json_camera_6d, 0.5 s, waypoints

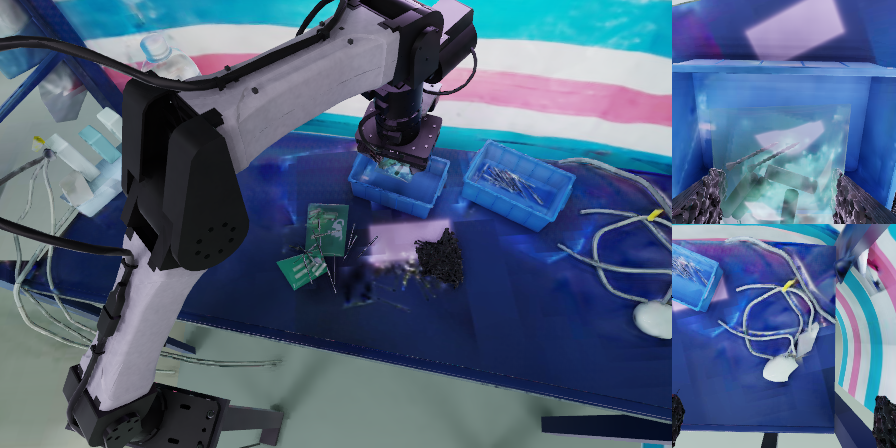R 418 -27 257, 16 1 99, 97 16 -16, 94. L 95 -95 589, 14 36 92, 91 32 -27, 53. Camera 566, -10 -45 -89
{"right": {"position": [0.418, -0.027, 0.257], "rotation": [0.156, -0.988, -0.015, 0.974, 0.156, -0.162], "gripper": 0.094}, "left": {"position": [0.095, -0.095, 0.589], "rotation": [0.394, -0.876, 0.276, 0.908, 0.324, -0.267], "gripper": 0.053}}

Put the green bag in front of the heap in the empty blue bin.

{"right": {"position": [0.418, -0.027, 0.257], "rotation": [0.156, -0.988, -0.015, 0.974, 0.156, -0.162], "gripper": 0.094}, "left": {"position": [0.105, -0.077, 0.631], "rotation": [0.385, -0.890, 0.244, 0.906, 0.315, -0.284], "gripper": 0.051}}
